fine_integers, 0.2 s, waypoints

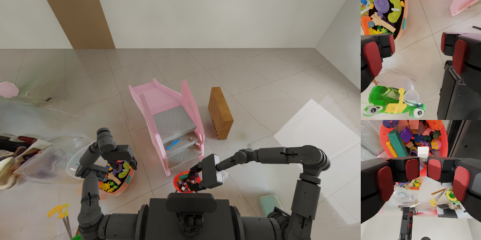R 295 -19 516, 0 54 -84, -100 0 0, 3. L 384 441 520, 1 2 -100, 1 -100 -2, 106. Camera -65 25 1623, 63 2 -77, 2 -100 -1
29501,-1875,51606,-18986,18960,5536,264,38449,44063,52035,-31262,-108,-159,10600

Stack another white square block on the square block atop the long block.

34646,-2646,52618,-17962,19990,5164,38,38461,44049,52051,-31270,-115,-165,10600
